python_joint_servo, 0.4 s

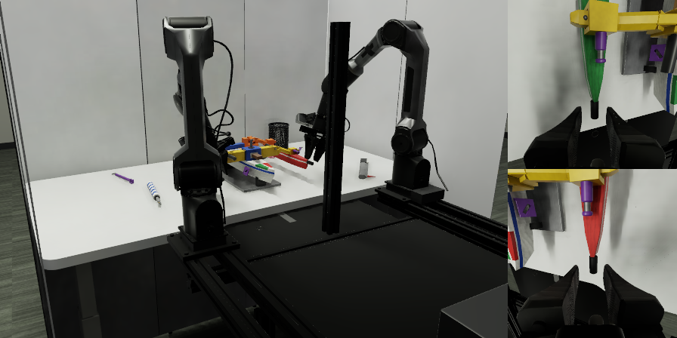R joints 16 93 -45 26 45 -4, 242 -166 90, -1 34 -94, 1 -94 -34, 27. L joints -17 92 -44 -28 40 2, 243 148 84, 2 -34 -94, 0 -94 34, 27. Camera -816 626 453, 84 -46 -29, -49 -87 -1
right.servo_j([0.278, 1.629, -0.785, 0.457, 0.780, -0.068])
right.gripper.move(0.027)
left.servo_j([-0.304, 1.609, -0.764, -0.489, 0.704, 0.033])
left.gripper.move(0.027)

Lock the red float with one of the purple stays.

right.servo_j([0.229, 1.724, -1.079, 0.079, 0.954, 0.339])
right.gripper.move(0.038)
left.servo_j([-0.291, 1.589, -0.784, -0.474, 0.763, 0.012])
left.gripper.move(0.028)
